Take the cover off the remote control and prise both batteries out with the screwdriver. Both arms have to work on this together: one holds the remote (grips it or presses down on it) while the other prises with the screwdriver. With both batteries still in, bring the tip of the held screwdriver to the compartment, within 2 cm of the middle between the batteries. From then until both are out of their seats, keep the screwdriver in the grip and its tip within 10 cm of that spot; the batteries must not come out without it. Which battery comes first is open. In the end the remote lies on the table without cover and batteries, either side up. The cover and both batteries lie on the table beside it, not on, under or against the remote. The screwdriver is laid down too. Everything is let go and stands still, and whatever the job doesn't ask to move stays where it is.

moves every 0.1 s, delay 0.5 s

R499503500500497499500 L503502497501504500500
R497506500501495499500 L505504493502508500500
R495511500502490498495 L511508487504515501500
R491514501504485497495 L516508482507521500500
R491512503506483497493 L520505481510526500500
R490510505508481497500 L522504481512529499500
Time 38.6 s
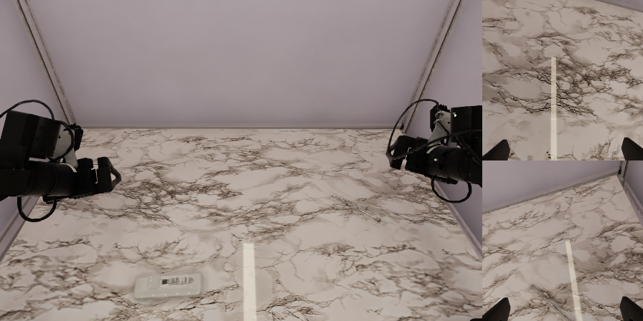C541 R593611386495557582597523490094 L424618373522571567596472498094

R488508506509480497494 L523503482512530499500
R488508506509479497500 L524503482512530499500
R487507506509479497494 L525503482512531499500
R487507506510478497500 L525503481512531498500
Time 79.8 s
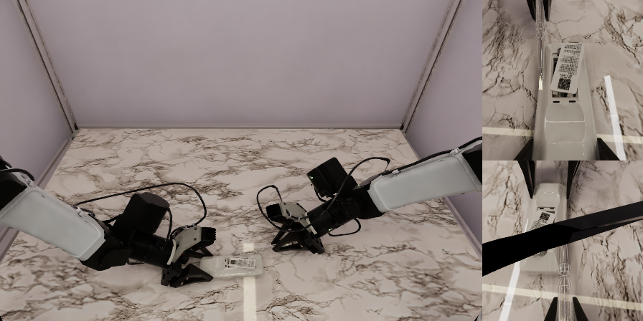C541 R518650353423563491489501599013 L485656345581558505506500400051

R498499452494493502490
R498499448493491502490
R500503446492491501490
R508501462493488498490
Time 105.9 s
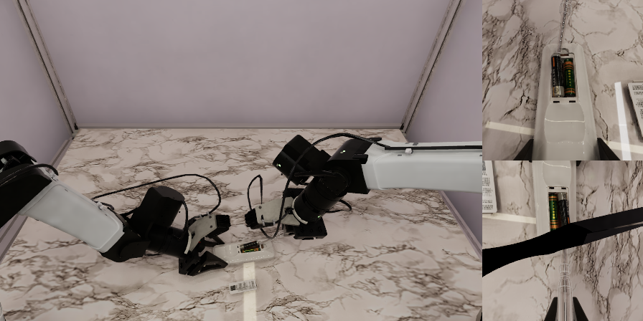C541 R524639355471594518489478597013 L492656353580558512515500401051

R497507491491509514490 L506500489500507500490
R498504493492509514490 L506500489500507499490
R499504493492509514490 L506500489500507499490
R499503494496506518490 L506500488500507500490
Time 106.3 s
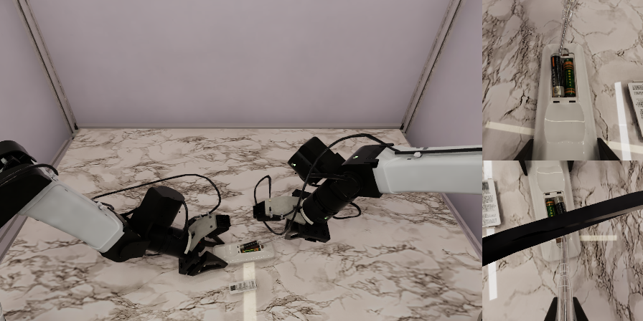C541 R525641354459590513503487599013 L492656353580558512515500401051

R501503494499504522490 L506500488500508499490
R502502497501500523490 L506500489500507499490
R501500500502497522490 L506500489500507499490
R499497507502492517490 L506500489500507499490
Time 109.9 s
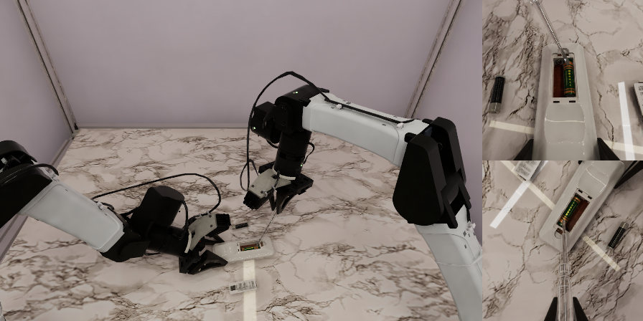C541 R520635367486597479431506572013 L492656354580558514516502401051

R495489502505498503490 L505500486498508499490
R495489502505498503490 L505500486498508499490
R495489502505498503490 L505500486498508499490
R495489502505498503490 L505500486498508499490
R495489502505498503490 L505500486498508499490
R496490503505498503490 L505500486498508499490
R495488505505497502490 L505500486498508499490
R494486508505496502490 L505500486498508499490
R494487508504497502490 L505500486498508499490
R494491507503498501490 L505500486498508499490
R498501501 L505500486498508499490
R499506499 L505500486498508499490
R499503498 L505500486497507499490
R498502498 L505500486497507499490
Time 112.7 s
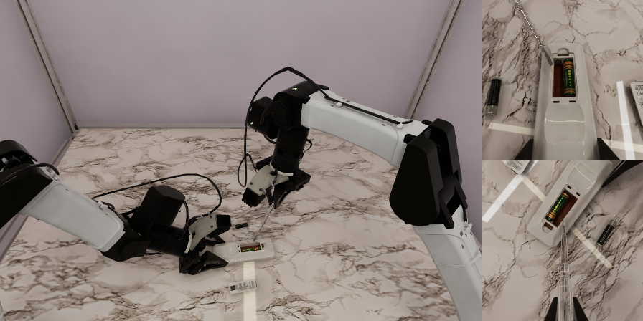C541 R518634369486598484429502570013 L492656354580558513514502401051

R500498500 L504500488498505499490
R499497500 L504501488498505499490
R499497500 L503501489498505500490
R500497500 L503501490498504500490
R499497500 L503500491498504500490
R500497500 L503500491498504500490
R500497500 L503500491498504500490
R499497500 L503501491498504500490
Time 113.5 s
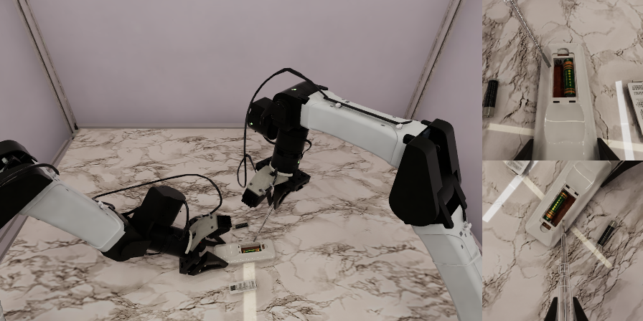C541 R518634369486598483429502570013 L492656353581558512513502401051

R499497500 L503500492498504500490
R499497499 L503500492498504500490
R500497500 L503500492498504500490
R500497500 L502500492498504500490
R499497500 L502500492499504499490
R499497500 L502500492499504500490
R500497500 L502500493499503500490
R499497500 L502500493499503500490
R499497500 L502500493499503499490
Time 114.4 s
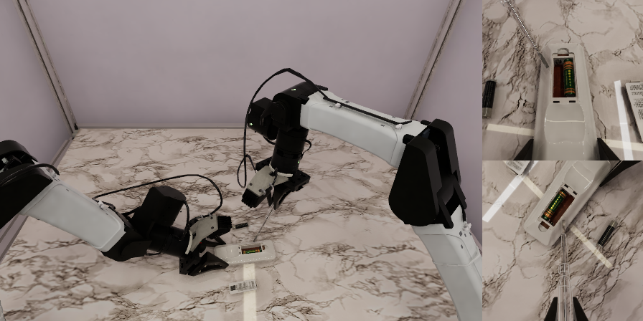C541 R518634369487598483429502570013 L492656353581558511512501401051

R500497500 L502500493499503500490
R500497500 L502500493499503500490
R500497500 L502500493499503500490
R499497500 L502500493499503500490
R502496495500502501490 L502500493499503500490
R504494490500505501490 L502500493499503500490
R505495487500504501490 L502500493499503499490
R503493487500504501490 L502500494499503500490
R501496490 L501500495
R500498493 L501500497
R500501494 L501500498
R499504495 L501500498
R499506495 L501500498
R498508495 L501500498
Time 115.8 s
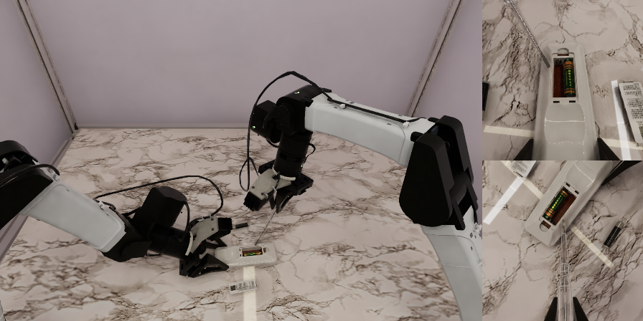C541 R520635367486598483430502572013 L493656351581558508510500401051

R499510494 L501500498
R500507493
R500507493
R500507493
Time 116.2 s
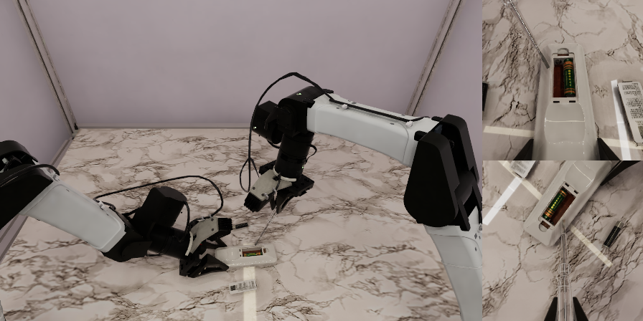C541 R519635367485598485431500572013 L493656351581558508510501400051

R500507493
R500507493
R500506493
R500507493
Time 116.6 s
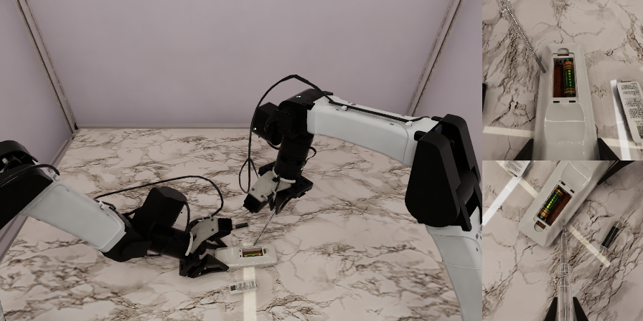C541 R519636367484598485431499572013 L493656351581558508509500400051

R500506493
R500506493
R500507493
R500507493
R500507493
R500506493
R500506493
R501498493498502498490
R502489494499504498490
R502484492499504498490
R503480490499503498490
R504481488
R505483488
R504485490
R505487490
R504490491
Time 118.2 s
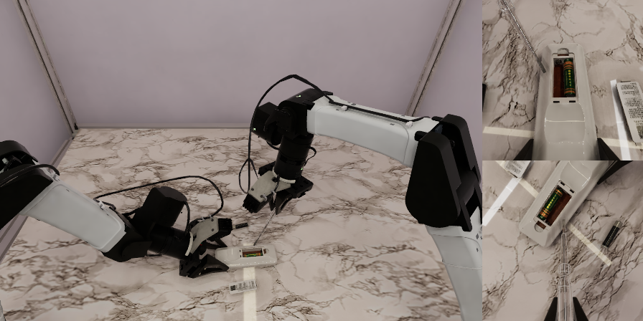C541 R519635366485598485432501573013 L493656351581558508509501400051

R504492494
R503492497501503502490
R501489499502503503490
R500487500503502503490
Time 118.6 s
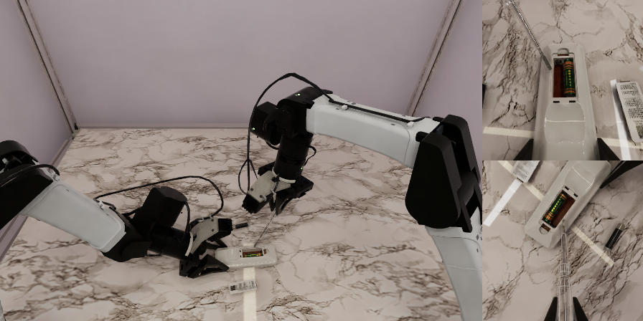C541 R519634364486598484432502573013 L493656351581558508509501400051

R500486500503502503490
R500485500503502503490
R500485500503502503490
R499485500503502503490
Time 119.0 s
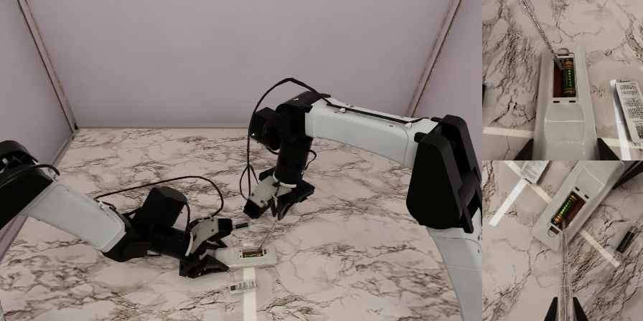C541 R520636363488598482432505573013 L493656351581558508509501400051

R499485500503502503490
R500485500503502503490
R500485500503502503490
R500485500503502503490
R499485500503502503490
R499485501503502503490
R499486501503502503490
R499489500502502502490
R499491500501502502490
R499491500502502502490
R500491500
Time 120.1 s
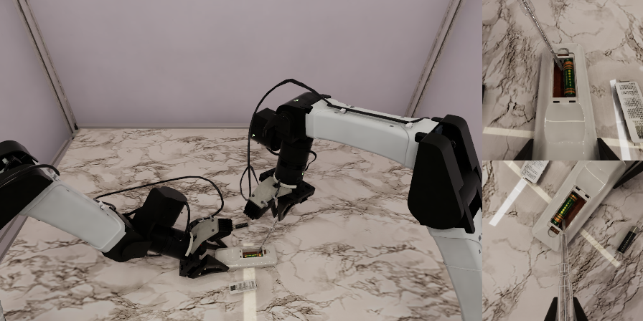C541 R521635363488598483432504573013 L493656351581558507509501400051

R500491500
R499491501502501502490
R499491501502501502490
R498491501502501502490
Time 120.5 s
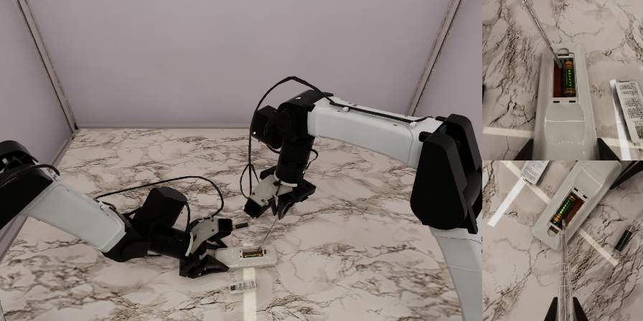C541 R521635363487598483433504574013 L493656351581558507509501400051

R499491501502501502490
R499492502502501502490
R498491501502501502490
R499494501502501502490
R499497502502502502490
R499500501502502502490
R498501501502502502490
R498499501502501502490
R497498501503501503490
R496499501503501503490
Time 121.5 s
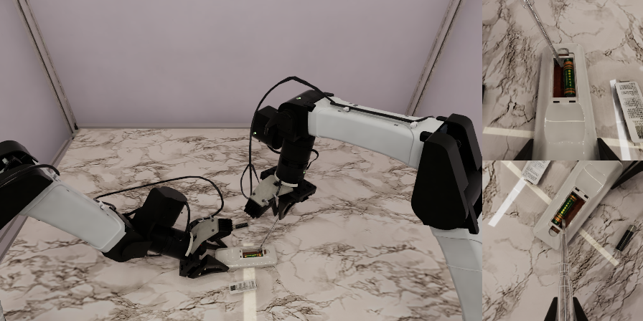C541 R521635363488598483433504574013 L493656351581558507509501400051

R497499501502501503490
R496499501
R496499501
R497499501
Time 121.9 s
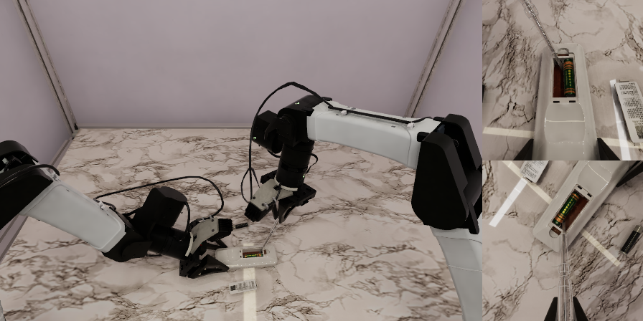C541 R521638362488598483433505574013 L493656351581558507509501400051

R497499500
R497499500
R497499500
R497498500
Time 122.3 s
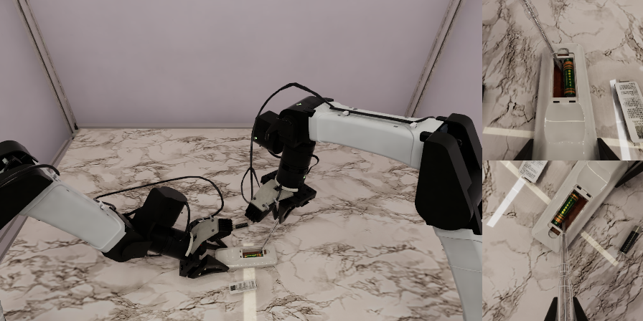C541 R521638362487598484433503574013 L493656351581558507509501400051

R497498500
R497499501
R497498501
R497499501
R497498501
R497498501
R496501500
R495503499
R495504498500502503490
R495506497498501504490
R496509497495501507490
R498511498492501509490
R498511498492501509490
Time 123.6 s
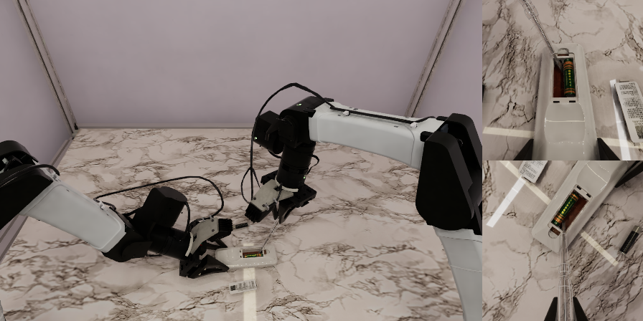C541 R521638362487598484433503574013 L493656351581558507509501400051

R497512497490499511490
R498512498490499512490
R499513499489498513490
R498510497491498510490
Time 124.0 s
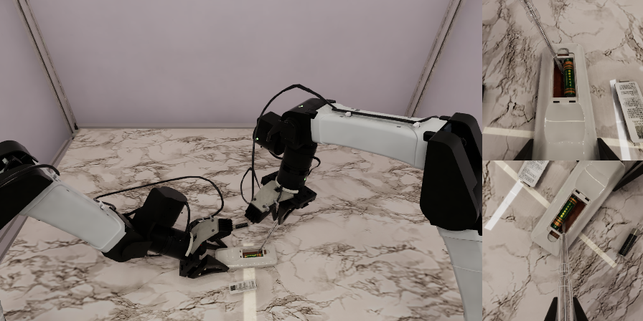C541 R521638362482597483434501575013 L493656351581558507509501400051

R496508496493498507490
R496506495495498504490
R496506495495499503490
R496506495495499503490
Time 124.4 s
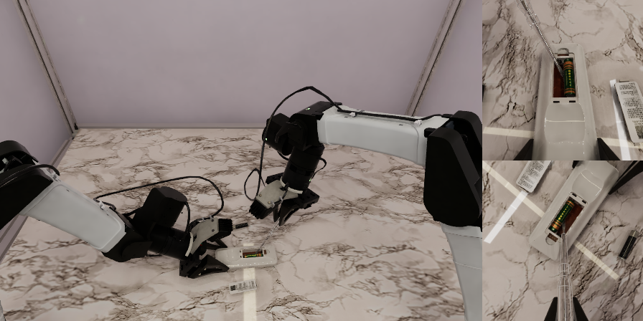C541 R521640362473593476435501576013 L493656351581558507509501400051

R496506495494499503490
R496506496495499503490
R496506495495499503490
R496506495495499503490
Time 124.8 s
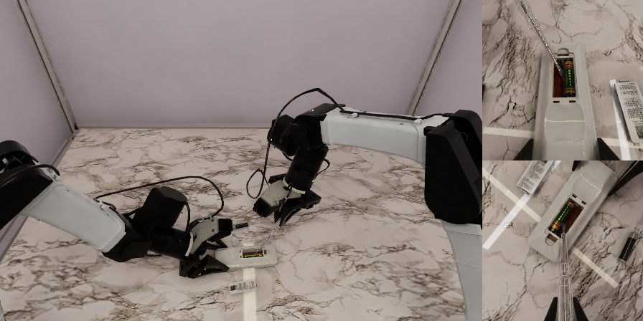C541 R521641363470592475434500575013 L493656351581558507509501400051

R496506495495499503490
R496506495494499503490
R496506495494499503490
R496506495495499503490
R496505496495499503490
R497505496495500502490
R497505496495500502490
R499508497492500507490
R501511499488499511490
R501514499484499516490
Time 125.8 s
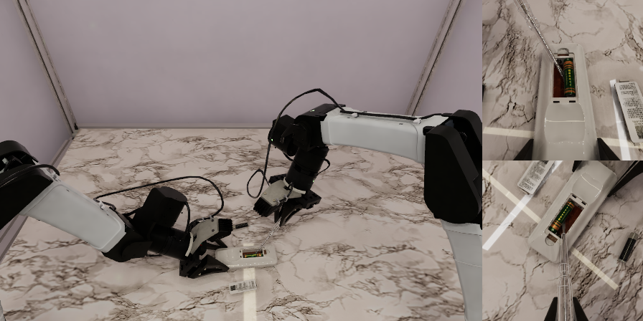C541 R521641363470592474434500575013 L493656351581558507509501400051

R501514499482499517490
R500512498485499515490
R500507500487499514490
R502505502487499515490
R503502502487500515490
R504500501487502514490
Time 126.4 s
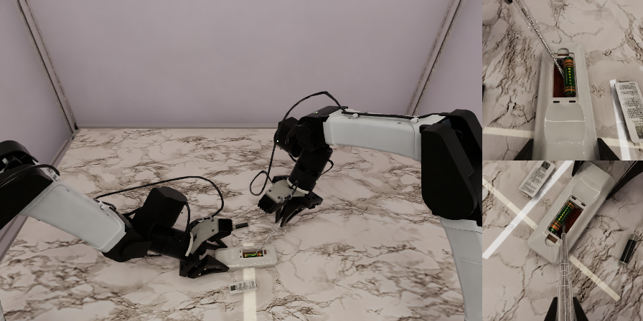C541 R522644363460585464434501575013 L493656351581558507509501400051

R504496500490502511490
R503494499492503509490
R503495497493502507490
R503497496494502504490
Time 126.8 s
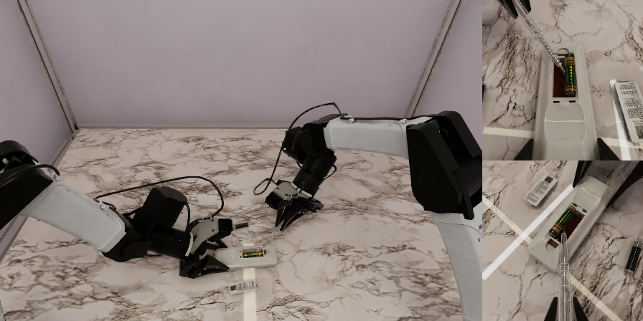C541 R522647363449573455434501575013 L493656351581558507509501400051

R502497497495501503490
R502498498496502502490
R502498499496502501490
R503498499496502501490
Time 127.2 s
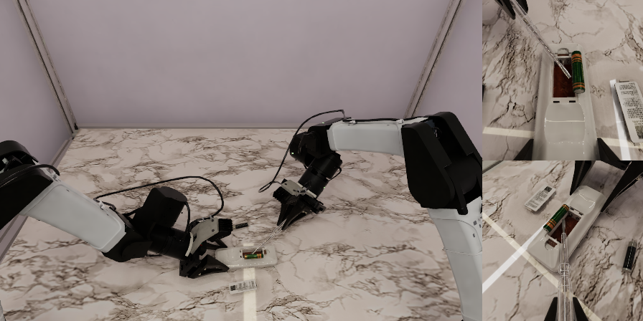C541 R523646364443566452435499576013 L493656351581558507509501400051

R502497500497501501490
R502497500497501501490
R502497500497502501490
R502497500497502501490
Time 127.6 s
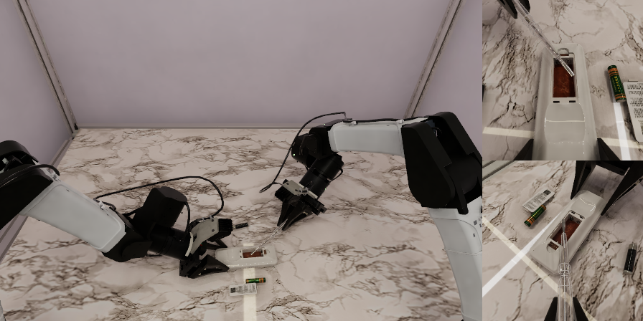C541 R523646363442565451435499576013 L493656351581558507509501400051

R502497500497502501490
R502497500497501501490
R502497500497501501490
R505488501497502501490
R507479501497504501490
R522479503497510502490
R534480506497516503490
R535482506498517503490
R536485512501519505490
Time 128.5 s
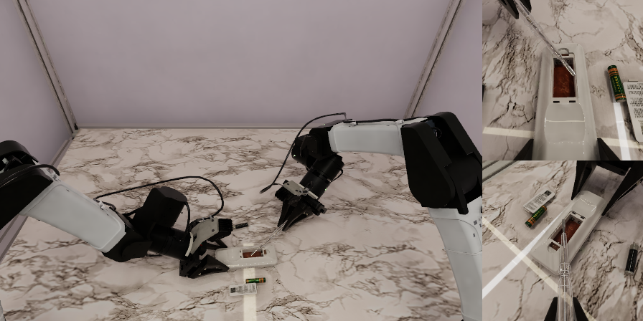C541 R523646363442564451435500576013 L493656351581558507509501400051

R534491513502520505490
R527495509502517505490
R530498512502519505490
R527499514503519505490
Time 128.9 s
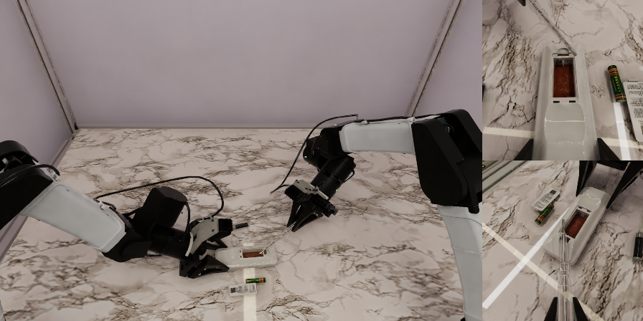C541 R533644362437562454444505583013 L493656351581558507509501400051

R526500512503517505490
R518504513503513504490
R508507513504508503490
R502509510504505503490
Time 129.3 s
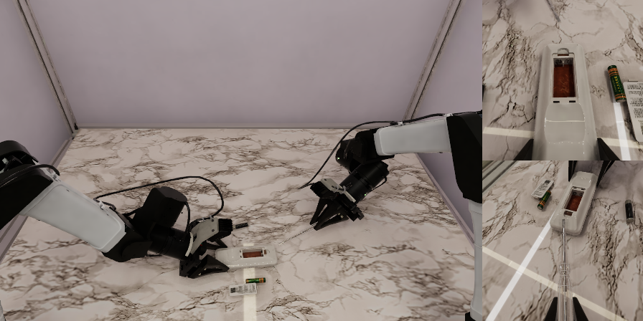C541 R543645364428561465460504591013 L493656351581558507509501400051

R501510507503504503490
R501509507502504502490
R502508507501503502490
R501508507500503502490
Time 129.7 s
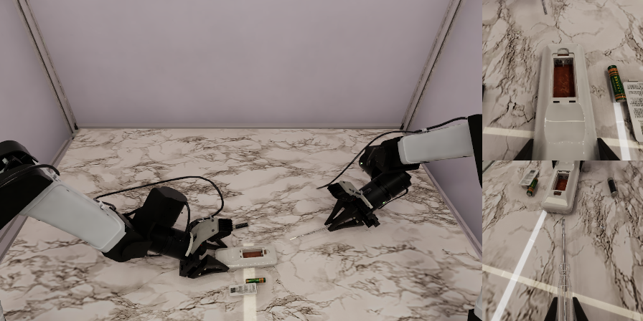C541 R551648365423559476473504596013 L493656351581558507509501400051

R501509505499502502490
R501509503499502502490
R501508502
R501507503
